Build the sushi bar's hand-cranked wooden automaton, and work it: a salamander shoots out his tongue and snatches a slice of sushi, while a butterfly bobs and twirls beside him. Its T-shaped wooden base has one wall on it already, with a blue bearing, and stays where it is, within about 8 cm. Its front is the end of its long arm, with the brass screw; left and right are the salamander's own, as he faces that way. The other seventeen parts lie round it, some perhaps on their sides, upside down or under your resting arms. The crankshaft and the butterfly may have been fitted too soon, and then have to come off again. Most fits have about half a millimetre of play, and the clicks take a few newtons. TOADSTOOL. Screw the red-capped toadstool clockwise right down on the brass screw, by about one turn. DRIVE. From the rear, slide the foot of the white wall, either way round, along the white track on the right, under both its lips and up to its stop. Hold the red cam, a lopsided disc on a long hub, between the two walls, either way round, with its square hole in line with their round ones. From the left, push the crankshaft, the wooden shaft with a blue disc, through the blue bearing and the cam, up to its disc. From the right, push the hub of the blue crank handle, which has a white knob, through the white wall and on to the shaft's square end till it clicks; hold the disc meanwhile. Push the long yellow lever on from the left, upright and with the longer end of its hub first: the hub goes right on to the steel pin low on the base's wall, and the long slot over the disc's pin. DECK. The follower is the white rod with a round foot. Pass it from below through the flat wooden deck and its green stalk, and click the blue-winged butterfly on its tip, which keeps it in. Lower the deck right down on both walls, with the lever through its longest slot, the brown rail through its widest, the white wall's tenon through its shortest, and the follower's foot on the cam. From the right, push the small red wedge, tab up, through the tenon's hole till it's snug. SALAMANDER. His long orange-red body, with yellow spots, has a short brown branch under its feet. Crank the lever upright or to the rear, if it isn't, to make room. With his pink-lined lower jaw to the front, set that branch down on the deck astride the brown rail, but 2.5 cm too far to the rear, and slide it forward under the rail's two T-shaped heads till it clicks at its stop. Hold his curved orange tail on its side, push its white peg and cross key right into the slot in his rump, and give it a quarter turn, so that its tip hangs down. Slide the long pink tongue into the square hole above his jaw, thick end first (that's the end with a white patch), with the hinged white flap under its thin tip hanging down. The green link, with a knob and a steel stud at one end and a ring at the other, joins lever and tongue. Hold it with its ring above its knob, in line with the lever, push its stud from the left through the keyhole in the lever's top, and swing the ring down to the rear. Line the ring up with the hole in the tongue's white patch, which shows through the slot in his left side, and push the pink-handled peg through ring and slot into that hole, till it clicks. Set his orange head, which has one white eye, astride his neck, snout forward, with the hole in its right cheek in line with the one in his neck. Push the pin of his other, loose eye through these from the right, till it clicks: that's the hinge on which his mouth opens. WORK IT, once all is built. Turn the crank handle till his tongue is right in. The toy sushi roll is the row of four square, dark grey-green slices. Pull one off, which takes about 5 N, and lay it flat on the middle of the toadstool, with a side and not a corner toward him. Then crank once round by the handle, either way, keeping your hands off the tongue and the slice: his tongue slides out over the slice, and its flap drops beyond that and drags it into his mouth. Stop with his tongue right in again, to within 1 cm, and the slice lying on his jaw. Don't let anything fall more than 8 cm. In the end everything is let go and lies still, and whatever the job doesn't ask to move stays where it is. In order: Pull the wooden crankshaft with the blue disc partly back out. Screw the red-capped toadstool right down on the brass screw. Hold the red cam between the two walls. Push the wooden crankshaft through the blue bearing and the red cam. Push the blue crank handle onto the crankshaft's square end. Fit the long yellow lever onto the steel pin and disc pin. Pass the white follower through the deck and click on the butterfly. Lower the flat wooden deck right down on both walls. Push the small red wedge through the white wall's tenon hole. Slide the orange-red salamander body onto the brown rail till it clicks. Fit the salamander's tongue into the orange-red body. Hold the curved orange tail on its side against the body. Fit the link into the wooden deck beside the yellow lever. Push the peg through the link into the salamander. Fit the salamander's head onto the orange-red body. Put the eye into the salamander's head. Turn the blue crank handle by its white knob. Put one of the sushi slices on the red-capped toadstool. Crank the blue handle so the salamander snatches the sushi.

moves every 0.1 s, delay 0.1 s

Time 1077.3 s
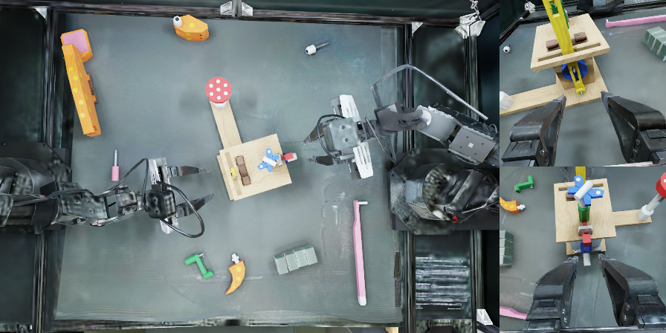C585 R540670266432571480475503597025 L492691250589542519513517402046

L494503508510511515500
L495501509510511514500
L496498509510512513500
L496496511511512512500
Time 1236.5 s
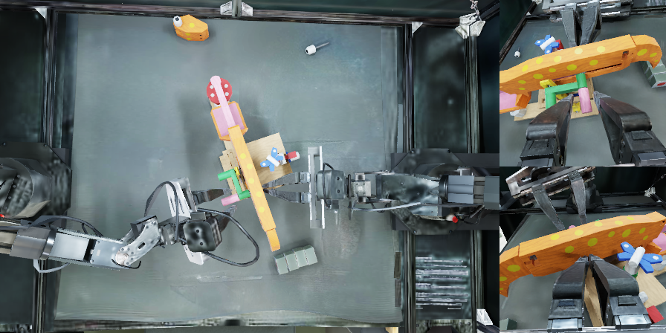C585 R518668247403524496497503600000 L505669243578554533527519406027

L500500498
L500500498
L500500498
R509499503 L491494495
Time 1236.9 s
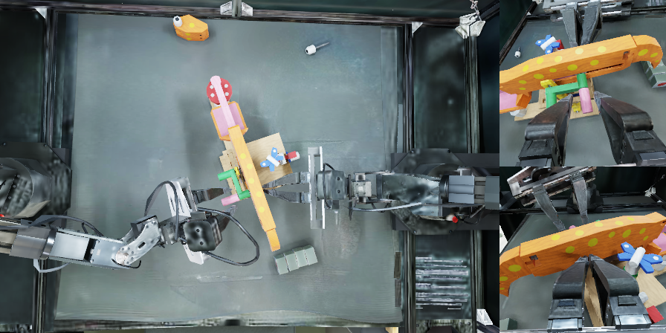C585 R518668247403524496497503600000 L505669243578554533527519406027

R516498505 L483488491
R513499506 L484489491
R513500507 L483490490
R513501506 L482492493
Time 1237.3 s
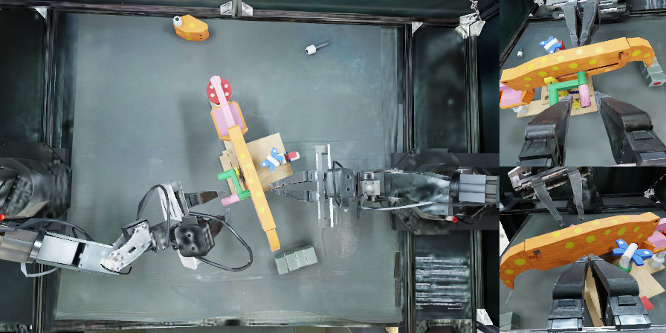C585 R522666248403524495496504600000 L501665241578554533528518406027

R513501507 L482492493
R511501506 L484494493
R510502506 L489498495
R510502505 L492500497
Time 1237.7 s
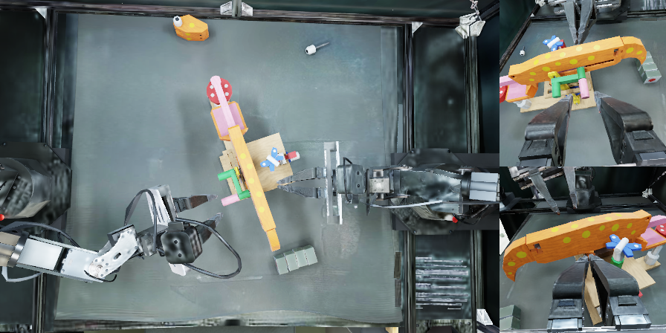C585 R526665249403524495496504600000 L497662239578553533528518406027

R510502506 L494501498
R509502505 L495502498
R509502505 L495501497
R508503504 L495501497
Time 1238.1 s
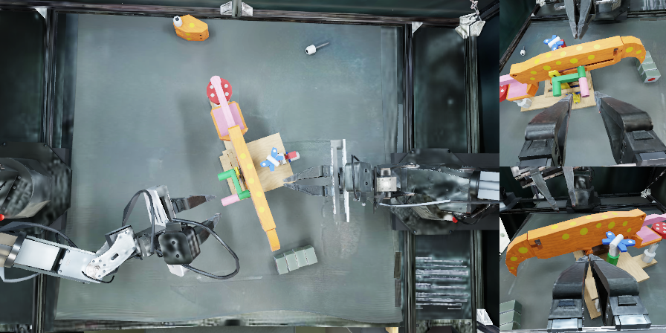C585 R529665250403523495496504600000 L497662239578554533528518406027

R505503504 L496501499
R503504503 L498501499
R502504503
R501505503
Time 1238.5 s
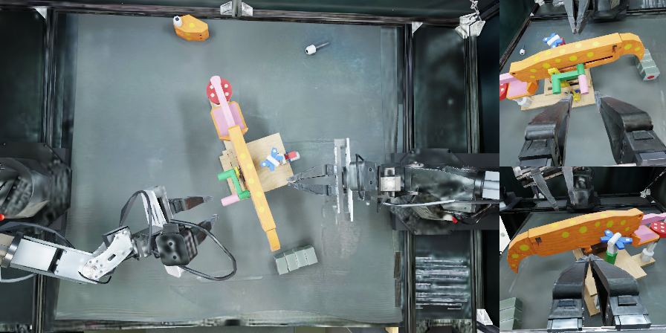C585 R530664251403523495496503600000 L496662239578554533527519406027

R501504503
R501503502
R501504502
R500503501
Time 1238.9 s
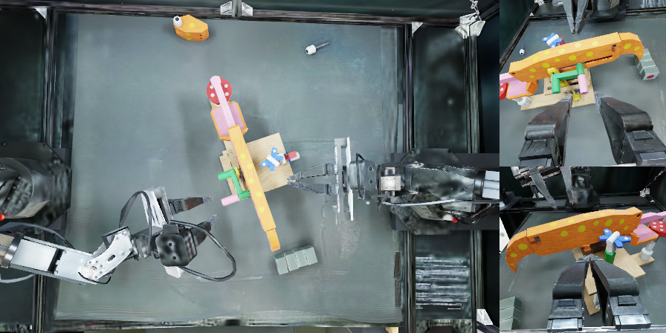C585 R530665251403524496497503600000 L496663239578554533527519405027

R500502501
hold
hold
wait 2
L491501512498506496530
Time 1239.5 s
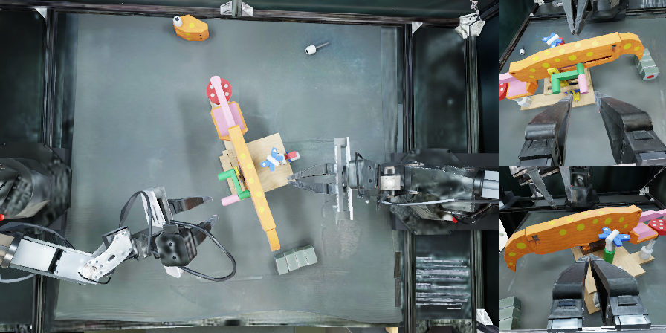C585 R530665251403524496497504600000 L496663239578554533527519405027

L482501523497511493530
L483500527497510492518
L480504525497513495500
L476509520497517498500
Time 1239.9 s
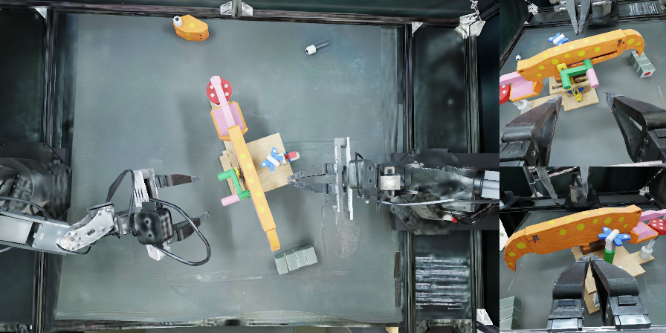C585 R530665251403524496497504600000 L490662245586548519514513402057

L477513520497518504500
L480515521499518509500
L490511520499514511500
L494510521501508512500
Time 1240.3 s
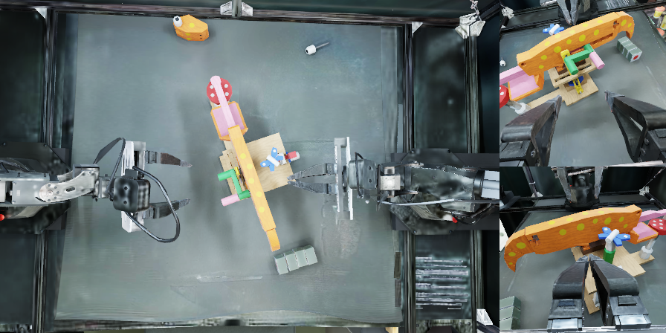C585 R530665251403524496497504600000 L483666251585553498493508401058

L498508528505508515500
L503505537506506517500
L506502546506503517500
L506501541505502515500
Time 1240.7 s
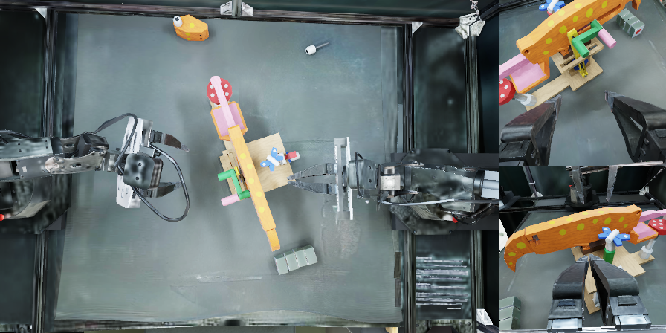C585 R530665251403524496497504600000 L482669261573569495482512402058

L506500542505501513500
L507499543504500513500
L507498547505499513500
L505498534503498509500
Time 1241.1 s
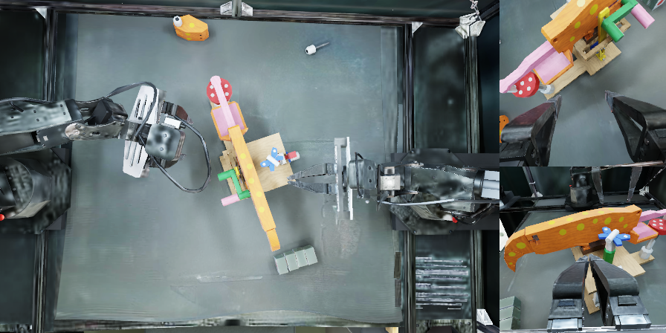C585 R530665251403524496497504600000 L483669275559580497476515404058

L504498534503498508500
L505498538503498510500
L504498546504497511500
L504498537503497508500
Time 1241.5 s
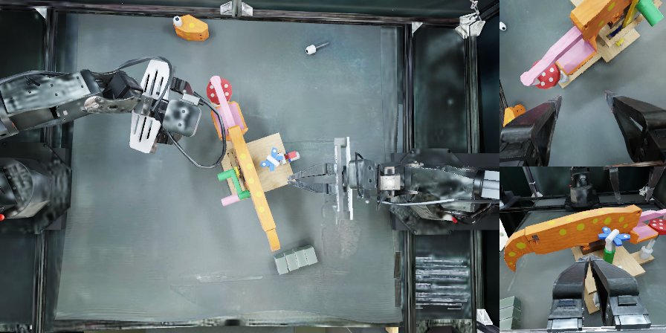C585 R530665251403524496497504600000 L483669286548587502474516405058

L503498538503498508500
L503498540504498510500
L502499547504498511500
L502499537503498508500
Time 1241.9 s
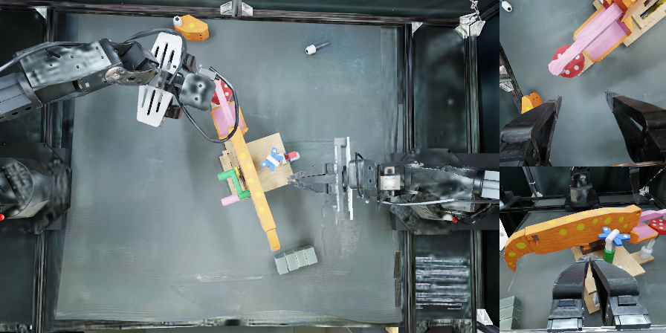C585 R530665251403524496497504600000 L483670298536593506471517406058

L501499537503498508500
L501501540504498510500
L500501546504498512500
L501499535503498508500
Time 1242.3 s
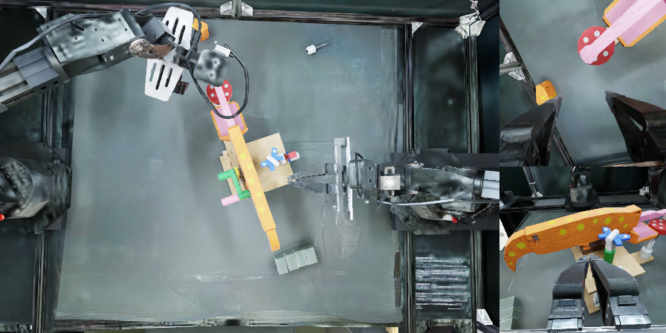C585 R530665251403524496497504600000 L483672310523597510469517407058

L500501535503499509500
L499503539503500511500
L498504542504499512500
L497507543504499514500
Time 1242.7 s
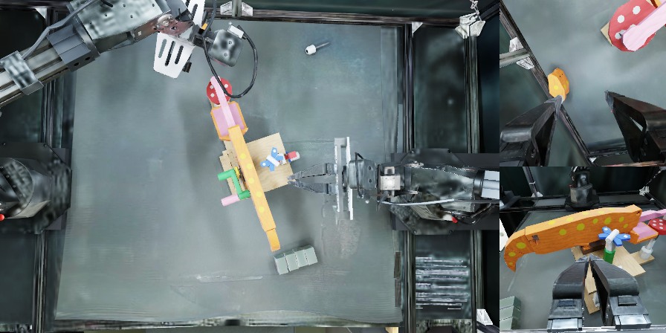C585 R530665251403524496497504600000 L482674321509599514466516407058

L498509543503500516500
L499507534502501513500
L498509529502501512500
L499508526502501511500
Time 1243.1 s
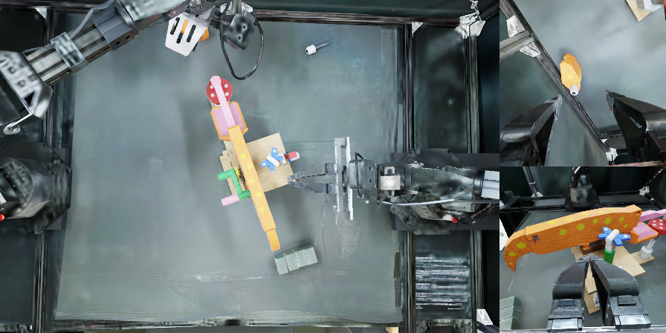C585 R530665251403524496497504600000 L482679332491598516460511409058

L498509523501501511500
L498505517500500508500
L499504513500500506500
L499504511500500505500
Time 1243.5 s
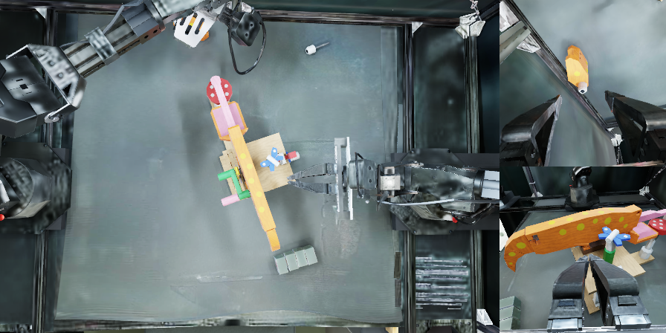C585 R530665251403524496497504600000 L481683337478596516457505410058

L500503509500500505500
L500503508500501504500
L500502507500501504500
L502501505501501503500
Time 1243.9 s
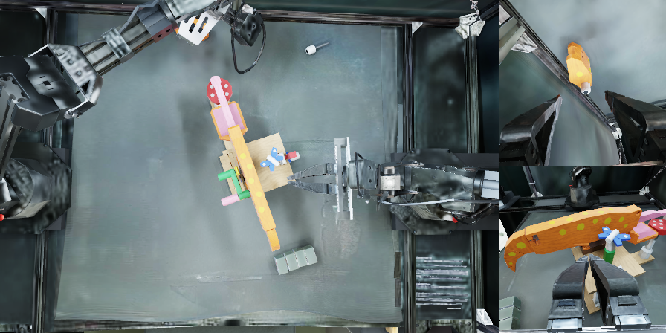C585 R530665251403524496497504600000 L480687339471594516455501411058

L502502505500501504500
L503499504
L503496502
L503495501
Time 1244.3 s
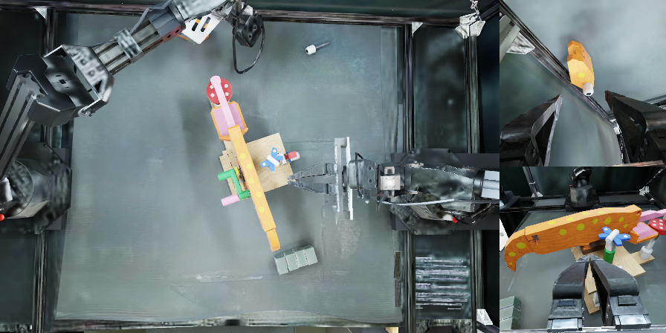C585 R530665251403524496497504600000 L480688340466593515455498411058

L503494501
L503494501
L503494501
L502496500
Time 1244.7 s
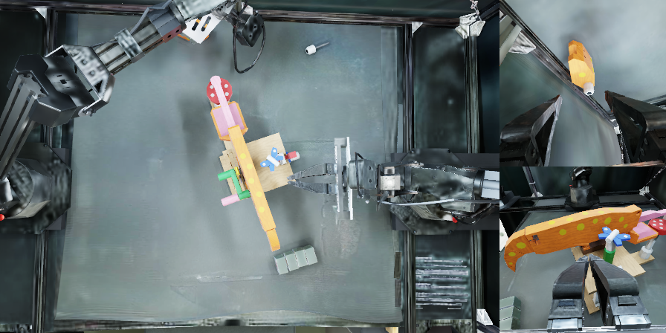C585 R530665251403524496497504600000 L480688341467593516455499411058

L502497500
L501497500
L501497500
hold
L500498500
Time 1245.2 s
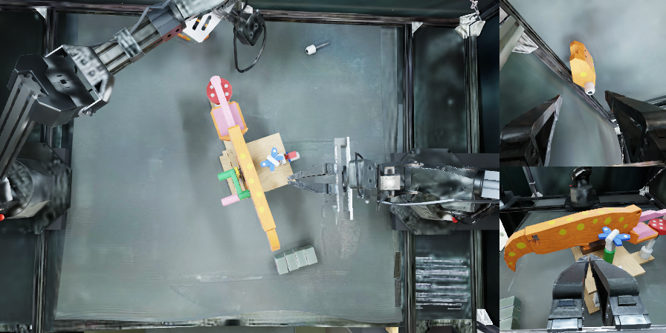C585 R530665251403524496497504600000 L481687341467593516454499411058

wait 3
L498507500
L496514500
L494518500499500499500
L493517500
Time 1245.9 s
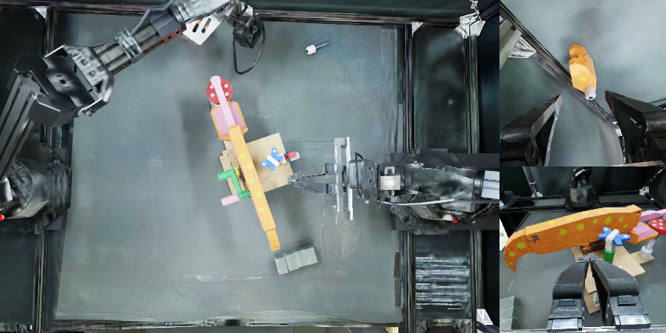C585 R530665251403524496497504600000 L480692340468593516453499412058

L494509501
L493507503
L492507503
L491507504
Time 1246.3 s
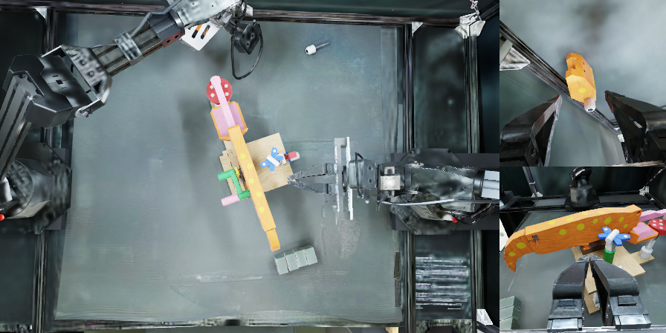C585 R530665251403524496497504600000 L480697340468594516452499412058

L491506505
L491502506
L492502505
L491503505
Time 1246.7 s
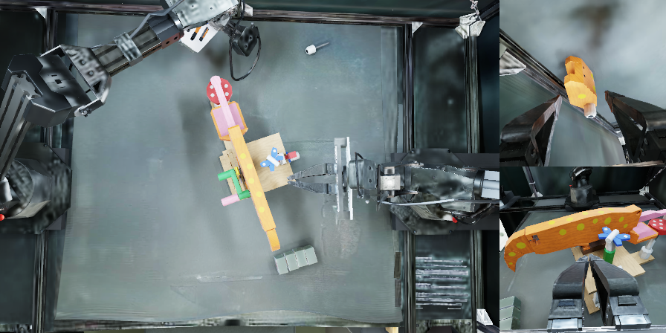C585 R530665251403524496497504600000 L479699340469594516452499412058

L491505505
L492503505
L493499505
L494498504
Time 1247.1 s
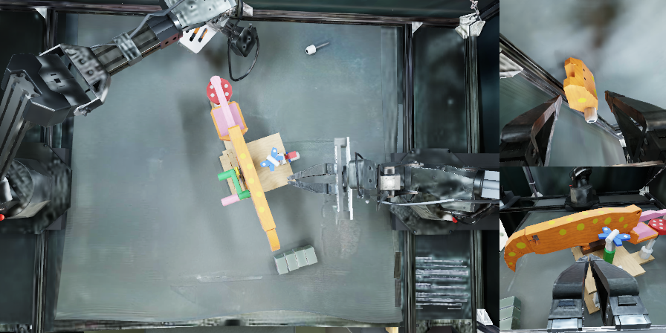C585 R530665251403524496497504600000 L479701340469594516452499412058

L494497503
L494497503
L494497503
L495498503
L497499503
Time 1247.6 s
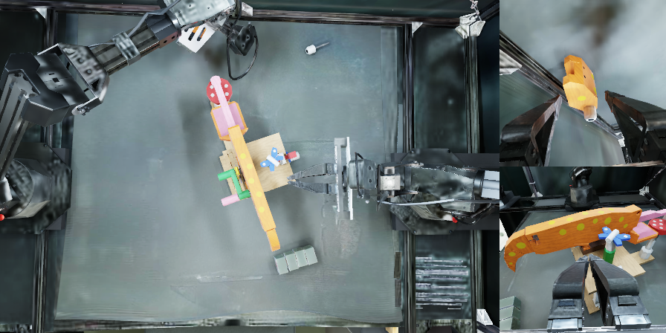C585 R530665251403524496497504600000 L477700341469594515454499411058

L498500501
hold
hold
hold
L500500500499500500460
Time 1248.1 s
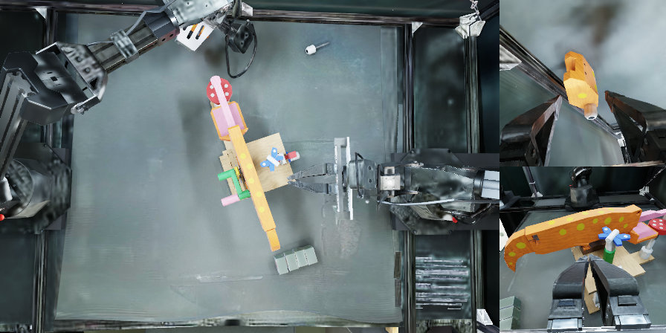C585 R530665251403524496497504600000 L477700341469594515454499411058

L500500500500500500460
L501500500500500500460
L500500501500500500461
L501500500500500500461
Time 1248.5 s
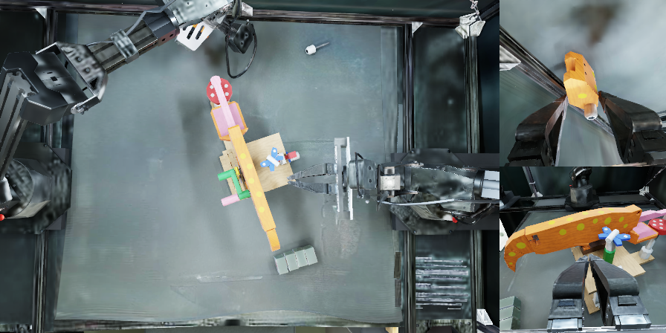C585 R530665251403524496497504600000 L477700341468594515454499411039

L501500500500500500461
L501489500
L501477500
L502469501
L502464502
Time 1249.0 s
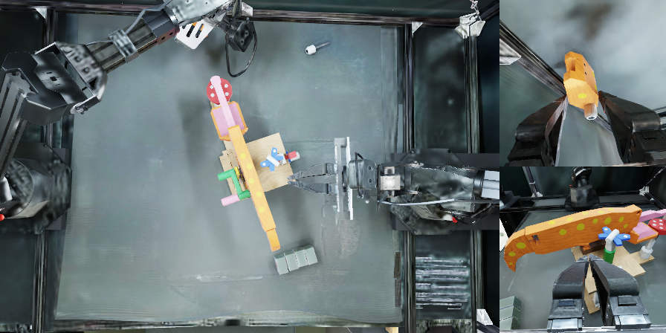C585 R530665251403524496497504600000 L477695341468593514455498411039

L501475501
L501487501
L502494501
L502496501
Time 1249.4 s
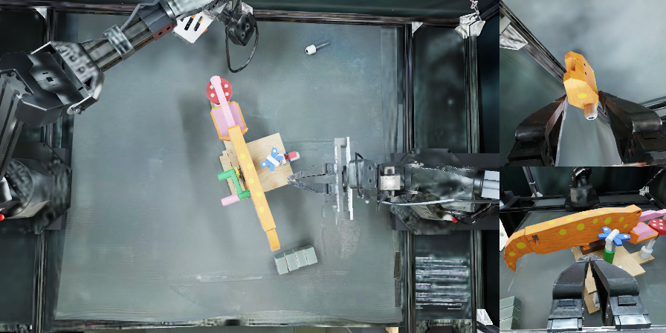C585 R530665251403524496497504600000 L477690341468594514455498411039

L502496501
L501496502
L501497501
L501498501
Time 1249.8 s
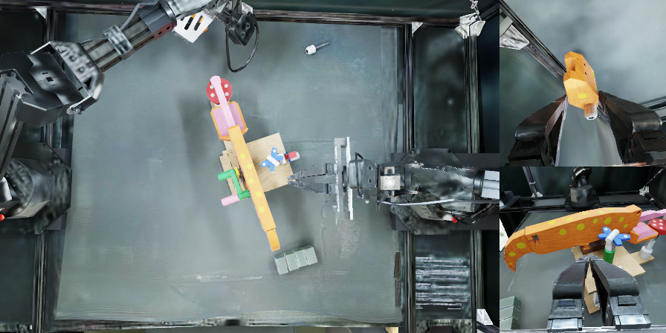C585 R530665251403524496497504600000 L477689341468594515455499411039

hold
hold
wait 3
R504498514497505497500 L496497494497496495490
R508496530494512493500 L491495490493491490490
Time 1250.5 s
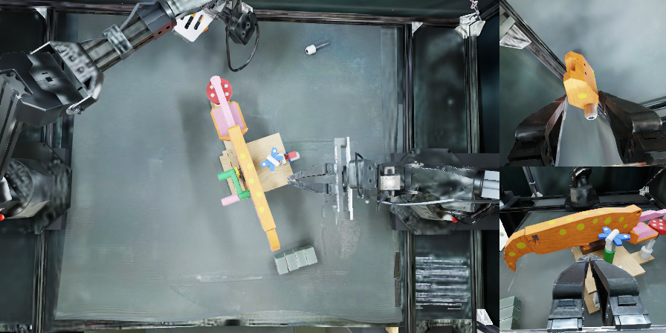C585 R531666252403526497498505600000 L477688341470594514455499411039

R506495529495511495500 L490497491494491492490
R507495529495512495500 L488498489492489491490
R509496532494515493500 L489499483491488489490
R512498538492518492500 L490495478489486487490
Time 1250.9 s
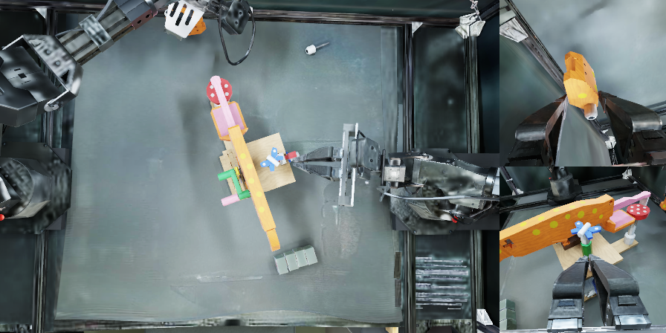C585 R534666263407535510516512598000 L475685337482598503466497406039

R512498538492519492500 L490494477489485486490
R513501538492519491500 L492494475489485486490
R512501535493519492500 L494493475489485486490
R511502534493519492534 L497493473489485486490
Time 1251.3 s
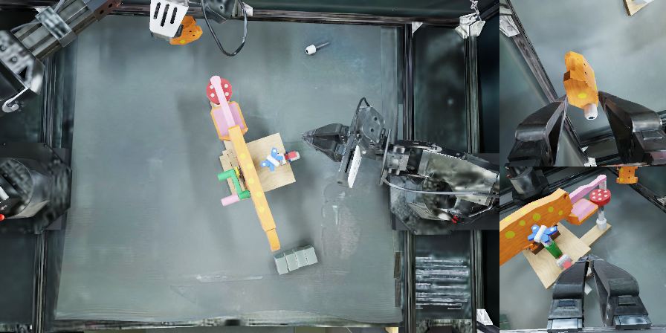C585 R539668276417548527540519590000 L472680330501600491482491402039

R511503534493520493534 L497493473489485486490
R510504533492521493524 L499492472489485485490
R509506532493521493505 L501491472489485485490
R508506532495520492500 L502491472489485485490
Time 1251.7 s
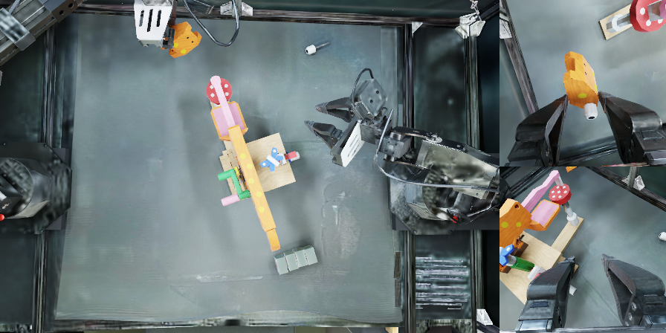C585 R543671287430559540563524574034 L472674322523596483497483401039

R507506532496519492500 L503491472488485485490
R506506532495521493500 L504490472488485485490
R504506531495521494500 L505490473489485484490
R504507530496521494500 L506491473489485485490
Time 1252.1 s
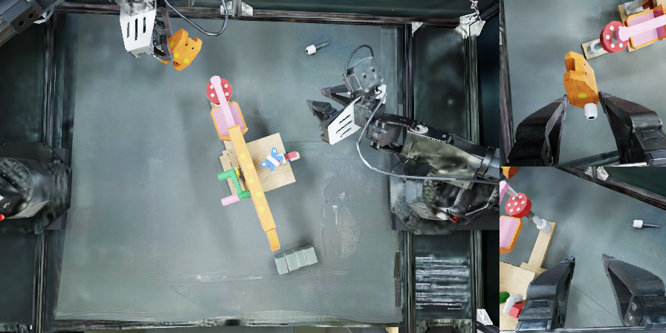C585 R545674297448569551582522554034 L474667313544587479509473404039

R502507530497521494500 L506491474489485485490
R501507530497522495500 L506492474489485485490
R500506529498522495500 L507492476489485484490
R499507528499522495500 L507493477488485484490
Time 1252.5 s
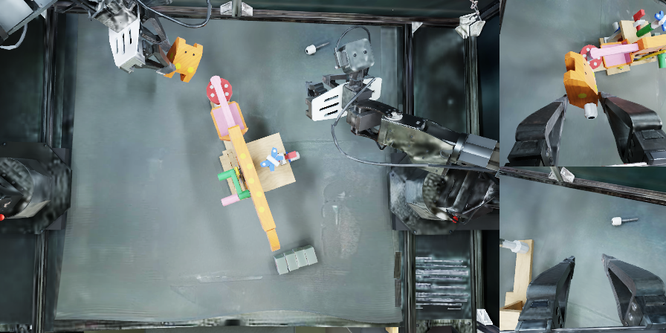C585 R546679307469575559594517528034 L476660304564574482518462409039

R497507528499522496500 L507494478488485485490
R497507526500522496500 L506496480488485485490
R497507526501523496500 L506498480489485485490
R498507524501523497500 L507500479488485485490
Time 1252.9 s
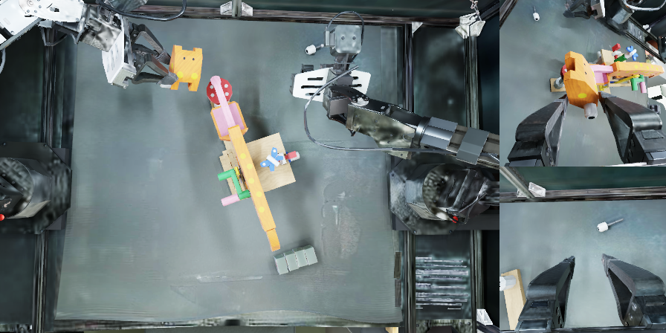C585 R546683315490577563599512501034 L478653298581557489525449418039

R498507523501523497500 L508502479487486486490
R498507522502523498500 L510505477486488486490
R499507521502523498500 L511508476485488487490
R499506519502523498500 L515511476483488488490
